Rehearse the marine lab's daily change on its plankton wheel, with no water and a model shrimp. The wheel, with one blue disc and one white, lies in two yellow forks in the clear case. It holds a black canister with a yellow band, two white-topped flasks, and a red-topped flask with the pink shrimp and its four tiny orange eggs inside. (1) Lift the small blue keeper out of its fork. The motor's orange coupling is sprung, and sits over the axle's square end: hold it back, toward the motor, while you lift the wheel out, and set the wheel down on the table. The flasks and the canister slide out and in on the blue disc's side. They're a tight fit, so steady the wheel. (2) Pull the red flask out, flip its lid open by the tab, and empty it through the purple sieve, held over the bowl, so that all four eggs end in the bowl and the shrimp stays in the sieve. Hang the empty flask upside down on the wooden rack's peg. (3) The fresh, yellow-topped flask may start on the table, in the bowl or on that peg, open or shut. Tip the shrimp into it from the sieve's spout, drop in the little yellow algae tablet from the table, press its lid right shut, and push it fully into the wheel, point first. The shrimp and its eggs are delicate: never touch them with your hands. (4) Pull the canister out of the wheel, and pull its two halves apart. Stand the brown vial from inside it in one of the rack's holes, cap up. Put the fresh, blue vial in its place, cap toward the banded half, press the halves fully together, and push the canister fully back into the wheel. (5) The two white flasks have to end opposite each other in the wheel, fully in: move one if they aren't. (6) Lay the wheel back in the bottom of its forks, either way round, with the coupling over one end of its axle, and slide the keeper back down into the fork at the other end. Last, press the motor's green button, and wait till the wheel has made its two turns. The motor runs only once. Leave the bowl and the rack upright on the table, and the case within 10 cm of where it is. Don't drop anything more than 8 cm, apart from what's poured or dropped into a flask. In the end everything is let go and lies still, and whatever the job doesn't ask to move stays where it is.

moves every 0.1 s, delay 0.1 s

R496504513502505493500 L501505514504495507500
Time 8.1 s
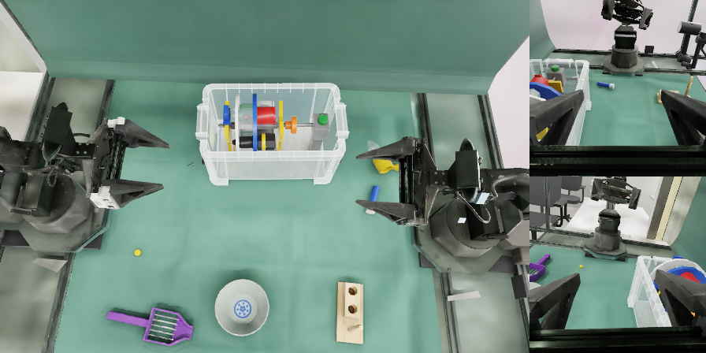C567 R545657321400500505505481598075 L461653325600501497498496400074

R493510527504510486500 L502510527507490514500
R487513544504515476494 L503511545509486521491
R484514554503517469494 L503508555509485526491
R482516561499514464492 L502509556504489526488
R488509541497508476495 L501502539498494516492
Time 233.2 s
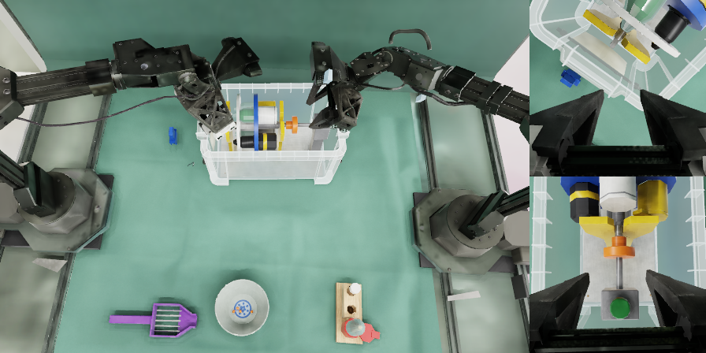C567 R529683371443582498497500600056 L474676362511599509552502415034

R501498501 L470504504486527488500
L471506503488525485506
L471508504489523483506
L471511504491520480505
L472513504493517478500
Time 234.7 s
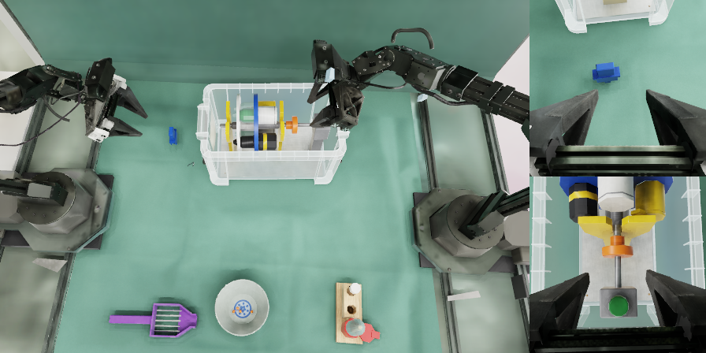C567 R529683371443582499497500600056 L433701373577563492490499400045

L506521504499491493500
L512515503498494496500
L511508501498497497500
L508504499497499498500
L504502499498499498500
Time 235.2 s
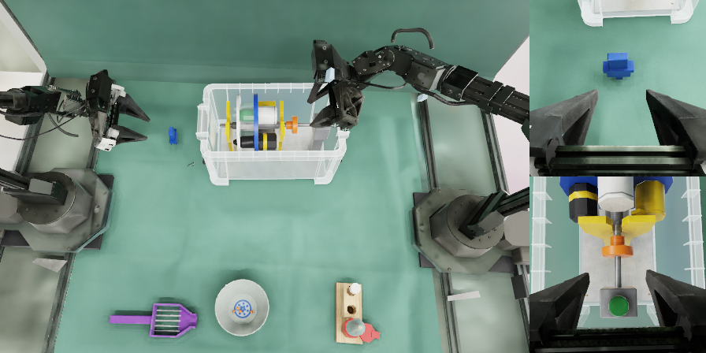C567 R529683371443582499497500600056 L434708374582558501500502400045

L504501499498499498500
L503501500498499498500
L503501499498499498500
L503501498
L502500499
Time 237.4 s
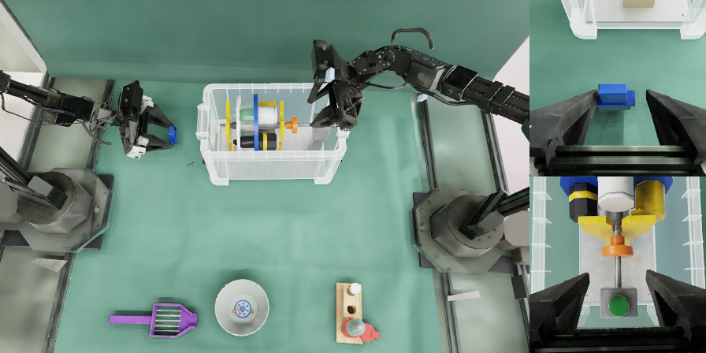C567 R529683371443582499497500600056 L448718374582557500501498400045

L502497506
L501498504501500500460
L500499502500500500460
L500499501500500500468
L500499501500500500478
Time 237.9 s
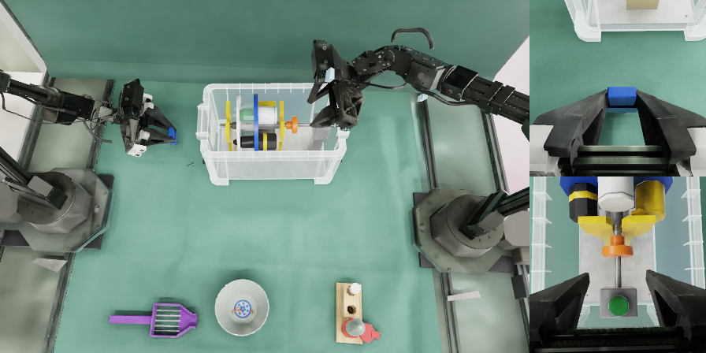C567 R529683371443582499497500600056 L448718376582557500500500400023

L500500500500499500478
L500499501500499500478
L500487501
L501475499
L504460499
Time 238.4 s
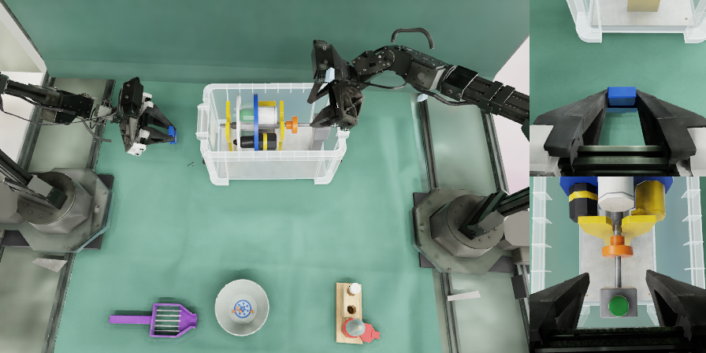C567 R529683371443582499497500600056 L448715376582557500502498400023

L507451500
L511442500503502500490
L514436499503502500490
L518433498503502500490
L520433499
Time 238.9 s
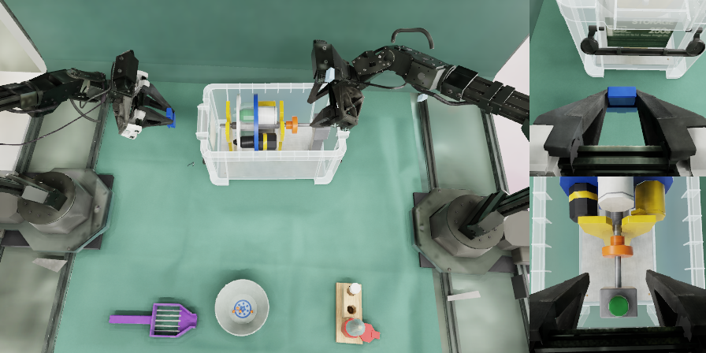C567 R529683371443582499497500600056 L453689375582557500502497400023

L528437498
L536441498
L547462497
L554481497
L553494498
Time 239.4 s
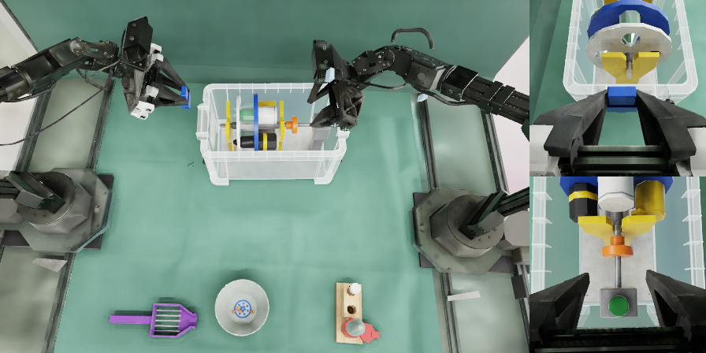C567 R529683371443582499497500600056 L469670371582558499500498400023

L549496499501499498490
L538494501
L530491503
L518497504
L509504504
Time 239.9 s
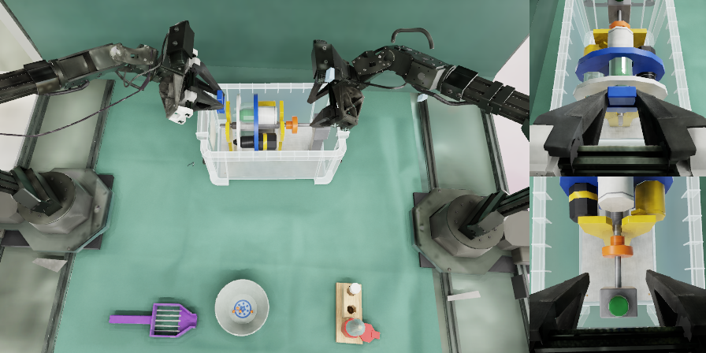C567 R529683371443582499497500600056 L484670369582557499500498400023

L505505504
L503503503
L501503501
L500503501
L500502501
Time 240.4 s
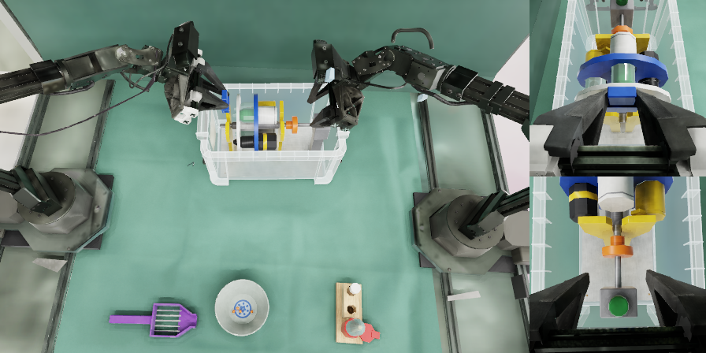C567 R529683371443582499497500600056 L485670370583556500501499400023

L500502501
hold
hold
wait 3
L500504499
L500509498
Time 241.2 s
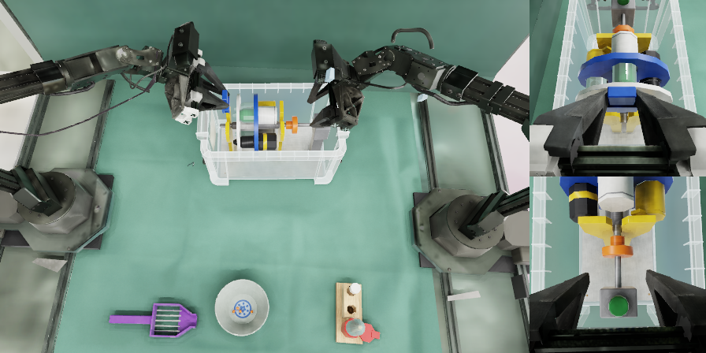C567 R529683371443582499497500600056 L485671370583556500501499400023

L500508498
L500508498500501501490
L499508498
L499508498
L500505499
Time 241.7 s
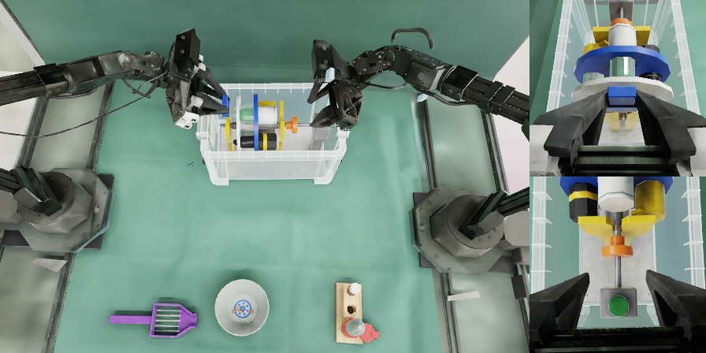C567 R529683371443582499497500600056 L485674369582557500500499400023

L500503499
L500503498
L500505500
L500506500
L500507500
